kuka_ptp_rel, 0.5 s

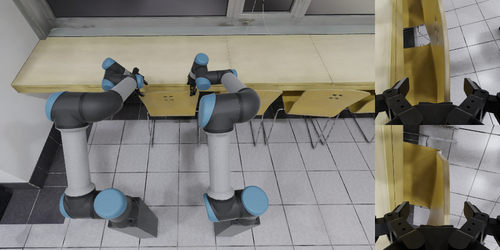R joints -175 -49 77 -126 -78 87, 740 -46 91, 13 22 -97, -98 -14 -16, 85. L joints -183 -46 77 -125 -126 99, 745 252 90, 4 -59 -81, -97 18 -17, 85. Camera -187 -21 1090, 54 0 -84, -2 -100 -1

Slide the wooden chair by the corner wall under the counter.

R: PTP_REL {A1 -0.04, A2 -1.64, A3 -1.82, A4 3.46, A5 0.01, A6 -0.04}
R: GRIP(84.7)
L: PTP_REL {A1 0.00, A2 -1.83, A3 -1.44, A4 3.27, A5 0.00, A6 0.00}
L: GRIP(85.0)
